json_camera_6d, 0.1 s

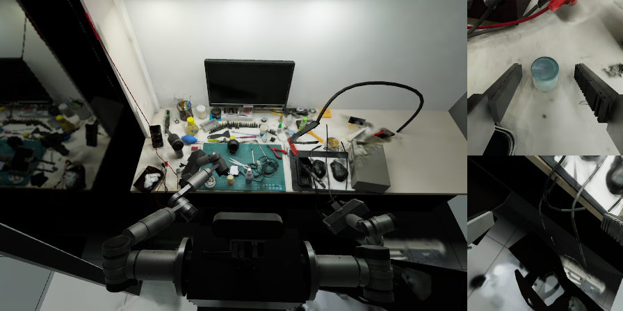R 445 240 1128, 2 0 100, 81 -58 -2, 92. L -299 80 1380, -69 24 68, 27 -79 55, 46. Camera 1200, -1 -57 -82
{"right": {"position": [0.445, 0.240, 1.128], "rotation": [-0.583, -0.813, 0.014, 0.812, -0.583, -0.019], "gripper": 0.092}, "left": {"position": [-0.299, 0.080, 1.380], "rotation": [-0.669, -0.563, -0.485, 0.267, -0.791, 0.550], "gripper": 0.046}}

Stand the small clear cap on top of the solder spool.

{"right": {"position": [0.445, 0.240, 1.128], "rotation": [-0.583, -0.812, 0.013, 0.812, -0.583, -0.019], "gripper": 0.092}, "left": {"position": [-0.301, 0.082, 1.380], "rotation": [-0.666, -0.565, -0.487, 0.266, -0.790, 0.553], "gripper": 0.044}}
